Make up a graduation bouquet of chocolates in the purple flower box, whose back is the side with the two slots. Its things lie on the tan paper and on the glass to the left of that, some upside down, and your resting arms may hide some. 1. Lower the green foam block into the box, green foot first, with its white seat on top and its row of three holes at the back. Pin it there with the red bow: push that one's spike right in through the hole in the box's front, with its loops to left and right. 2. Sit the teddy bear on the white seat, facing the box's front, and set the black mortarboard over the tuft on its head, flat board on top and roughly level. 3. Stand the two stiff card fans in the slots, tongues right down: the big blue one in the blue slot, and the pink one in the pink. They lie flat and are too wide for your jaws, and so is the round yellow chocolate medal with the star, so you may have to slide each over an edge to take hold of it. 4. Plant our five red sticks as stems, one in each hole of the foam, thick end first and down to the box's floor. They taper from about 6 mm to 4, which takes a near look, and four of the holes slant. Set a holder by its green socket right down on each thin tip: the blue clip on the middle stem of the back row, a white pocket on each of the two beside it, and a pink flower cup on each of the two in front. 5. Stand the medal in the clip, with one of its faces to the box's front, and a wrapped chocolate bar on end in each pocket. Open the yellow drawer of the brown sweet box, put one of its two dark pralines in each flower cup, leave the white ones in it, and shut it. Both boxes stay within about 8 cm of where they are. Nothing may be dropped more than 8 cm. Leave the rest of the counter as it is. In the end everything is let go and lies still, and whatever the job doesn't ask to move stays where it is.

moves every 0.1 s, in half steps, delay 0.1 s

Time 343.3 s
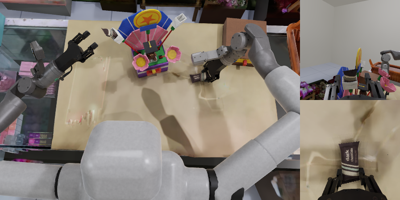C573 R557752358466594495479498598036e601664289 L454685362579471554552484416052e362683259

R505454560520490499490
R501482522508498500490
hold
hold
hold
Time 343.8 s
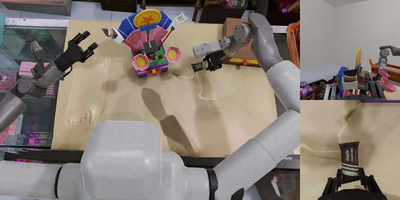C573 R558747365467594502474489596036e600662290 L454685362579471554552484416052e362683259

hold
R502498506e500500500
R507500516508498496490e500500500
R514502531516498493490e504500496
R518498543522498493490e506502492
R523490557530498492490e509502490
R526484570539496488490e511504489
